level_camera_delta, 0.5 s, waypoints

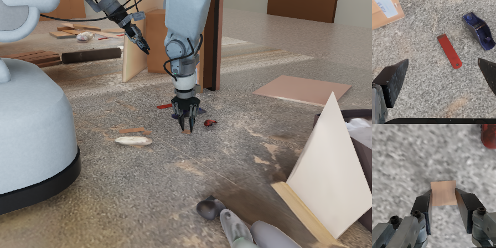R 6 494 1090, 6 99 14, 92 0 -38, 28. L -144 293 1371, 61 79 3, 5 0 -100, 80. Camera 507, 0 40 92, 100 0 0

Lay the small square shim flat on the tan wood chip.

R457476499499497500496 L500500500500500500501
